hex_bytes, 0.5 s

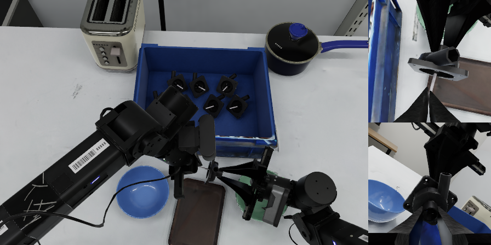R 85 621 183, -96 -9 25, 26 -58 77, 17. L 25 602 199, 48 88 1, -2 2 -100, 2. Camera 776, 0 90 44, 100 0 0

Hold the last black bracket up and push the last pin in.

7FD7FD8027FE8047FBFFF84080B82680380C800FFF
